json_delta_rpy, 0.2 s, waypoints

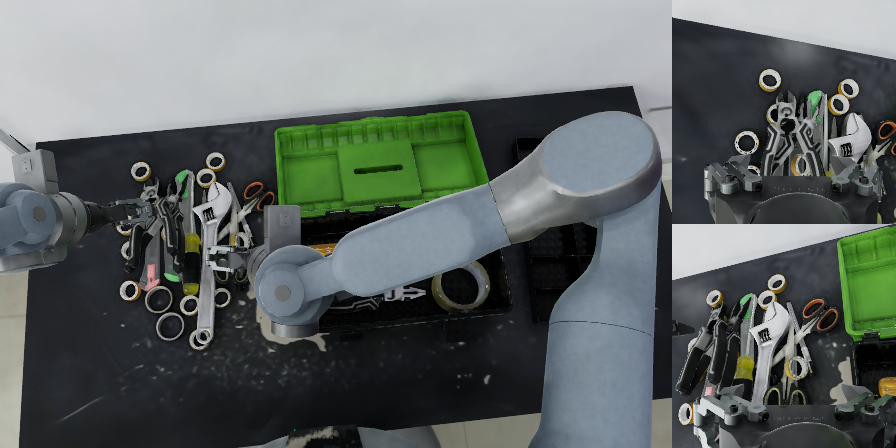R 404 108 102, 41 32 -86, 1 -94 -34, 103. L 480 293 104, 31 -18 -93, 5 -98 21, 88. Camera 145 -18 1014, 30 -3 -95, -11 -99 0

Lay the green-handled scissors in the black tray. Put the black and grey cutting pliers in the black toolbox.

{"right": {"position": {"x": -24.4, "y": 14.6, "z": -13.6}, "rotation": {"roll": -3.9, "pitch": 2.7, "yaw": -1.1}}, "left": {"position": {"x": 0.2, "y": 0.1, "z": 0.1}, "rotation": {"roll": 0.0, "pitch": 0.1, "yaw": 0.0}, "grip": 0.86}}
